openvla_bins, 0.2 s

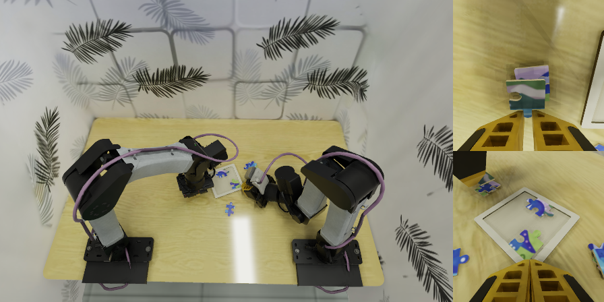R 62 121 903, -79 -10 60, 43 -79 43, 0. L -101 136 880, -6 52 85, 94 -25 22, 7. Camera 866, 0 -48 -88

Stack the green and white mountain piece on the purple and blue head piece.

128 128 128 128 128 128 0 128 129 131 129 129 127 7
